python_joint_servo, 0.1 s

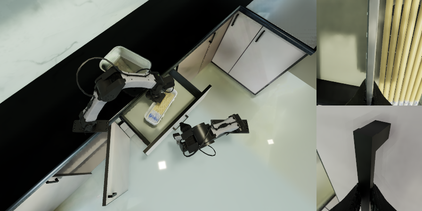R joints 113 151 34 35 59 -18, 53 -144 252, 77 40 -50, 37 37 86, 13. L joints -65 129 91 -53 0 -33, 173 32 383, -2 3 -100, -53 -84 -1, 4. Camera -234 20 1358, 36 0 -93, 0 -100 0
right.servo_j([1.972, 2.637, 0.598, 0.603, 1.023, -0.313])
right.gripper.move(0.013)
left.servo_j([-1.132, 2.247, 1.581, -0.931, 0.003, -0.576])
left.gripper.move(0.004)

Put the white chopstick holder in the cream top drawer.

right.servo_j([1.996, 2.600, 0.586, 0.539, 0.995, -0.279])
right.gripper.move(0.000)
left.servo_j([-1.162, 2.422, 1.517, -0.677, 0.001, -0.428])
left.gripper.move(0.000)
